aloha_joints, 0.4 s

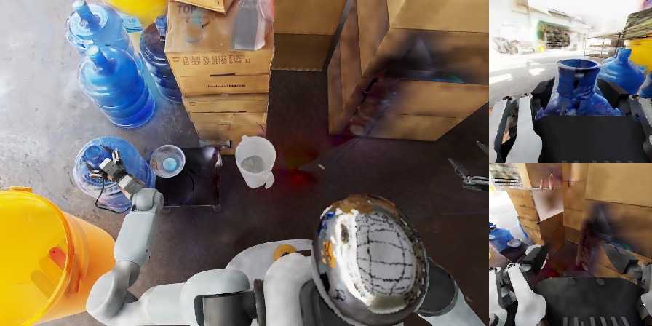R joints -119 54 122 121 64 -36 -57, 299 -443 735, 89 38 -27, 40 -92 3, 92. L joints 54 -30 0 -81 -62 -26 -51, 538 680 427, 71 71 -4, 71 -71 -1, 76. Camera 33 169 1514, 35 -4 -94, -10 -99 0
[0.936, -0.530, 0.002, -1.407, -1.090, -0.461, -0.894, 0.83, -2.079, 0.935, 2.135, 2.118, 1.110, -0.631, -1.004, 1.00]

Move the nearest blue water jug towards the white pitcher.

[0.870, -0.477, 0.132, -1.407, -1.151, -0.515, -0.925, 0.83, -2.079, 0.935, 2.135, 2.118, 1.110, -0.631, -1.004, 1.00]
